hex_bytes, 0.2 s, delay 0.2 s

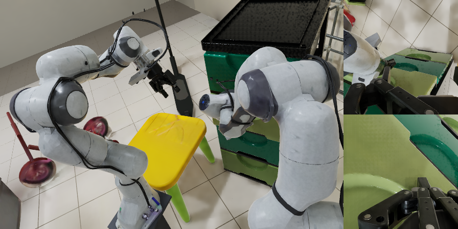R 165 882 849, 55 78 30, -82 58 2, 0. L -152 630 859, 44 85 -30, -70 53 48, 88. Camera 1457, -16 65 75, 97 24 0

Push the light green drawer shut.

7EA7F581C7FC7F37F6FFD800800800800800800001
